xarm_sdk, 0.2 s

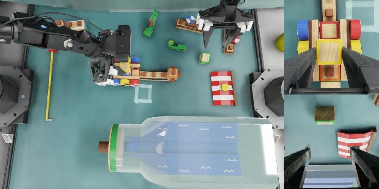R 163 -234 93, -47 2 -88, -3 -100 -1, 51. L 85 63 90, -1 -53 -85, -100 4 -1, 30. Camera -126 4 667, 21 -1 -98, 1 -100 1
right.set_servo_cartesian([163.3, -233.9, 93.2, -179.6, 28.3, -1.2])
right.set_gripper_position(667)
left.set_servo_cartesian([84.5, 62.6, 89.6, -179.5, -31.8, -92.4])
left.set_gripper_position(395)

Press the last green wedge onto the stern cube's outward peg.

right.set_servo_cartesian([164.7, -228.8, 72.3, -180.2, 29.8, -2.2])
right.set_gripper_position(651)
left.set_servo_cartesian([84.6, 62.6, 89.6, -179.5, -31.7, -92.5])
left.set_gripper_position(0)
